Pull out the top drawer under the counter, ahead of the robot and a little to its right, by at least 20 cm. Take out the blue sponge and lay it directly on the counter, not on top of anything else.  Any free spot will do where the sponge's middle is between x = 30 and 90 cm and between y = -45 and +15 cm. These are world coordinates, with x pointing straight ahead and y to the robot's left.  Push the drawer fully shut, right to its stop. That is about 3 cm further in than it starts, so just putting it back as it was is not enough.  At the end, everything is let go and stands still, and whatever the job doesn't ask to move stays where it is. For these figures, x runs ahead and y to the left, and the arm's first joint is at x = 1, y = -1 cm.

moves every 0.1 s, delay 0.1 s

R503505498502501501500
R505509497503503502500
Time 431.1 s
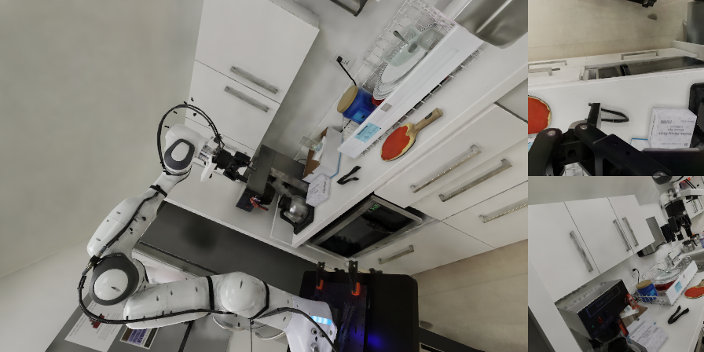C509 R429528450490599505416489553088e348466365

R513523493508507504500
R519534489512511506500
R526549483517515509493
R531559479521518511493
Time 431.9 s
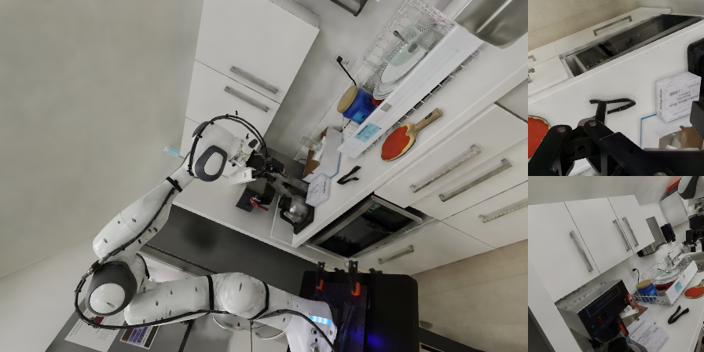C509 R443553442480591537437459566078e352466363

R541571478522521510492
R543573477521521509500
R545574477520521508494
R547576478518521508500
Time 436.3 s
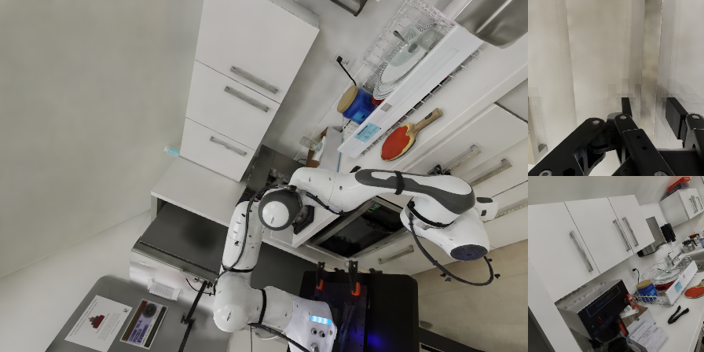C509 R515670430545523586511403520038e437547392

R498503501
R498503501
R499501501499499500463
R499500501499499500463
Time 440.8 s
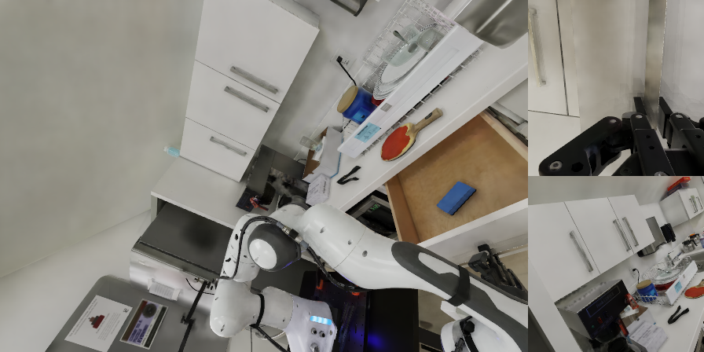C509 R480671364544526586512404523015e435549361

R498500491
R498500491
R498500491
R498500491
R498500491502500498530
R498500491502500498530
R498500492502500498529
R498498495503500498519
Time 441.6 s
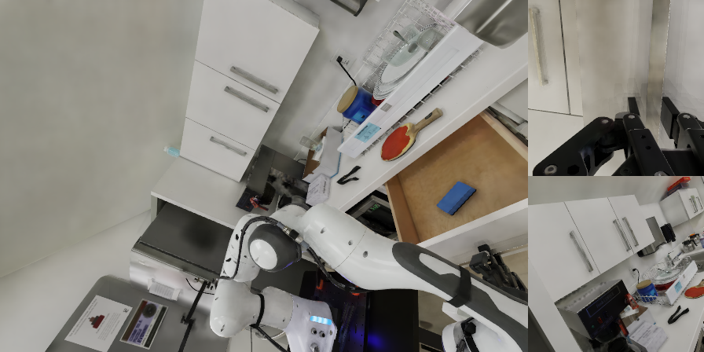C509 R480672362544527586512404524036e435550361

R498496499504500498509
R499495502504499498500
R500494504503499499500
R500495504
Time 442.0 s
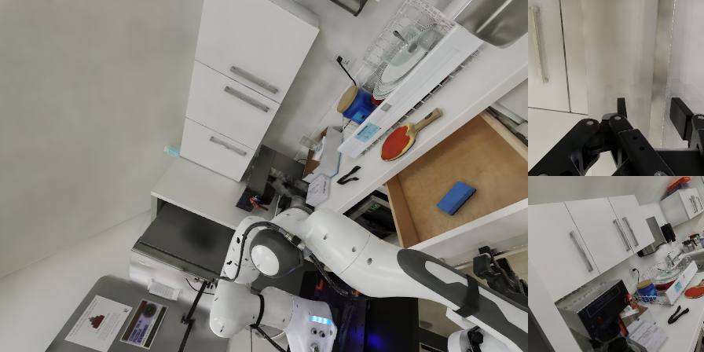C509 R480672361544525586512403522045e435551359

R500496504
R500497503
R500498501
hold
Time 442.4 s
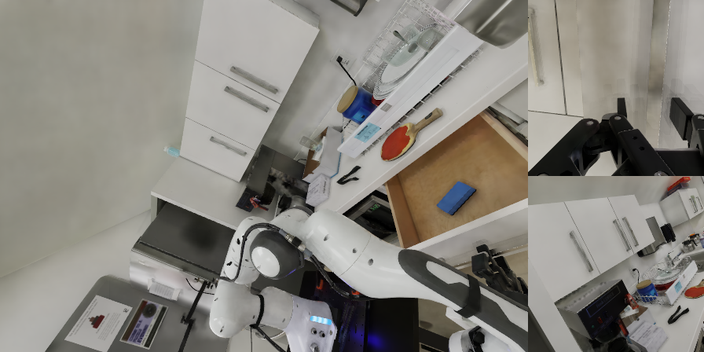C509 R480672361544524587511403521045e434551358

R497497495
R495495491
R490488482498500500511
R487481473496500500511
R488465477489498502510
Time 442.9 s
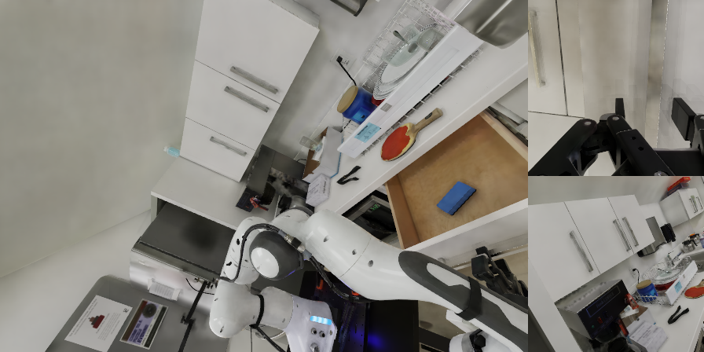C509 R478671358542525587511403522056e434549358

R490450484482496504500
R494437498475494506500
R498431509470493507500
R501434525467493508500
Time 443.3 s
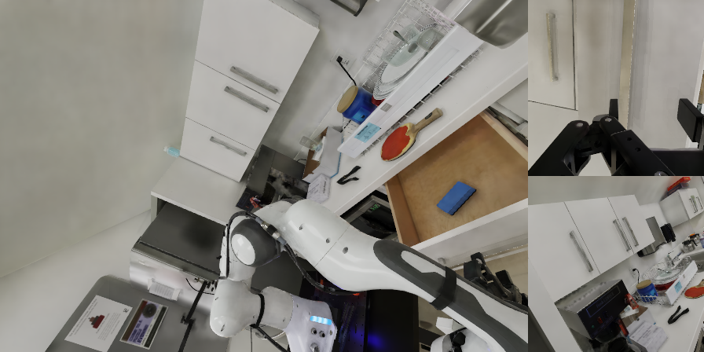C509 R476660352537538585512408537058e434537363

R501440535467494508500
R504455549467495509507
R507468557468496509507
R512483567469496508509
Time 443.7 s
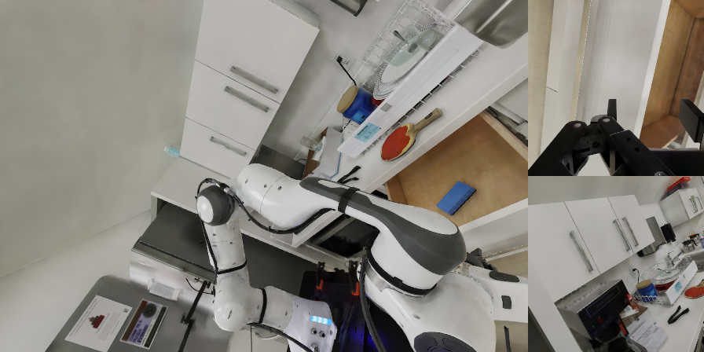C509 R480644361525567570513426566063e430513387

R515492572469495508500
R518498573469495508509
R520500571469495507505
R522506565469495507507
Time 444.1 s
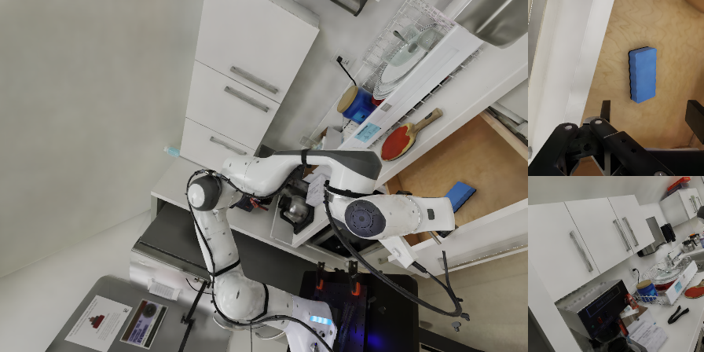C509 R487643387512589545510454588074e417502414

R526511561469496506500
R527525549471496505500
R527540540472496504500
R523552524475497503500
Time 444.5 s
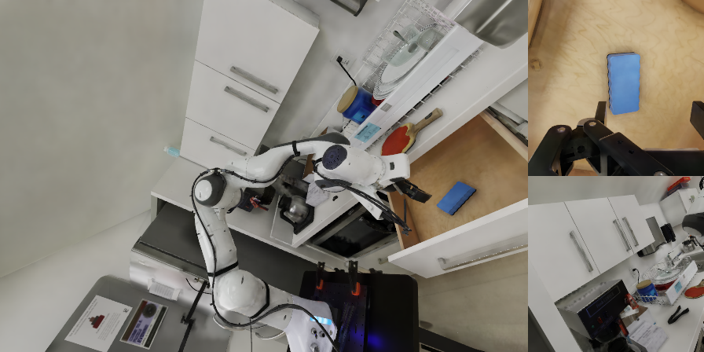C509 R492644406503597524506476597078e409505429

R520558513478498502500
R517549503483500501500
R516537499488500499500
R514520497492501498500
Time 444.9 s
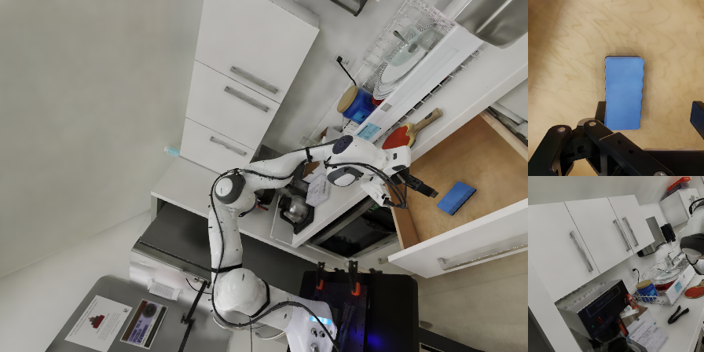C509 R495659413498600505502495600078e409520438

R513508497495502497500
R511501498497502497500
R509498499498502497500
R508497498498502497500
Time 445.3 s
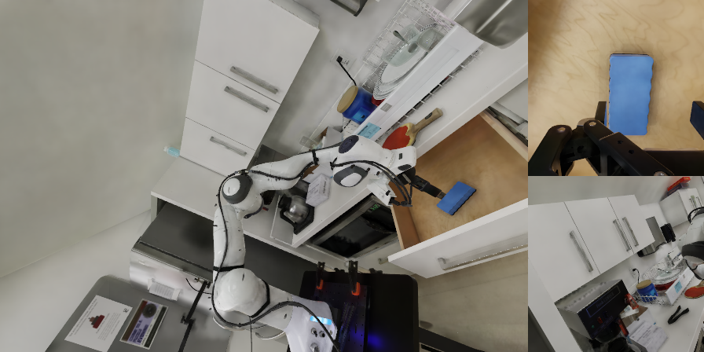C509 R496663413497600501501499600078e409525440

R508497498498502497500
R506498498499502498500
R503499499
hold
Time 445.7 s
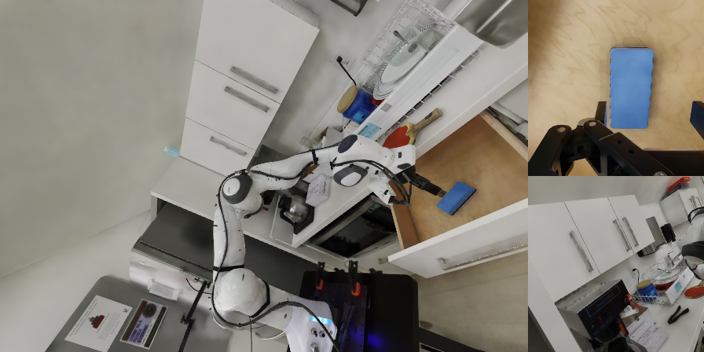C509 R498663412499600501502499600078e409525440

hold
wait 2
R501506499
R502511497
R504525495
